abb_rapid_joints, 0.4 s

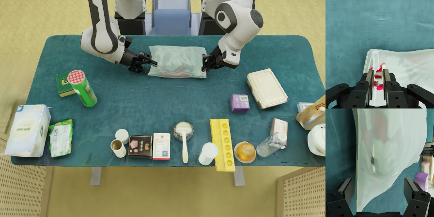R joints -8 25 2 -139 79 119 63, 432 -117 47, 7 86 -50, 4 50 86, 62. L joints 2 13 -11 -144 -51 152 -7, 441 141 51, 1 -40 -91, 0 -91 40, 12. Camera 1098 -63 943, -45 0 -89, 0 100 0
T_ROB_R: MoveAbsJ [-8.1,24.8,1.8,-139.2,78.7,119.1,63.3], vmax, fine, tool0;
T_ROB_R: g_MoveTo 61.7;
T_ROB_L: MoveAbsJ [2.1,13.5,-10.7,-144.4,-50.9,152.3,-6.9], vmax, fine, tool0;
T_ROB_L: g_MoveTo 11.7;

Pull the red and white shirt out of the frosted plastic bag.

T_ROB_R: MoveAbsJ [-6.8,24.5,3.1,-139.4,80.8,120.4,63.8], vmax, fine, tool0;
T_ROB_R: g_MoveTo 58.0;
T_ROB_L: g_MoveTo 0.0;
